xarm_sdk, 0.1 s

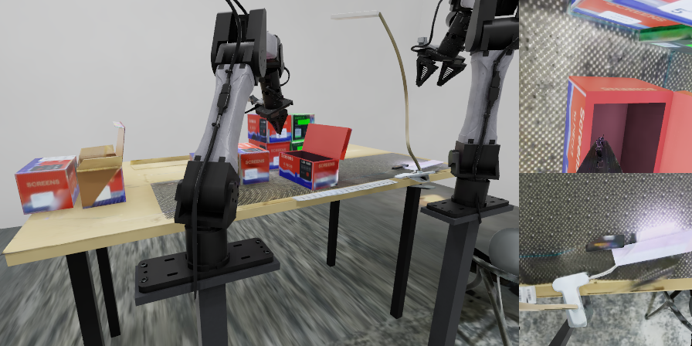R 276 -484 302, 46 -1 -89, -1 -100 1, 94. L 423 -17 154, 28 -32 -91, 18 -91 37, 0. Camera -389 383 254, 89 -37 -26, -38 -92 0
right.set_servo_cartesian([275.6, -484.1, 301.6, 179.7, -27.2, -0.3])
right.set_gripper_position(850)
left.set_servo_cartesian([422.6, -17.4, 154.1, 157.5, -11.4, 15.9])
left.set_gripper_position(0)

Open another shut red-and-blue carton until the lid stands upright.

right.set_servo_cartesian([275.5, -484.0, 301.6, 179.7, -27.2, -0.3])
left.set_servo_cartesian([438.2, 58.9, 159.1, 160.8, -7.9, 16.2])
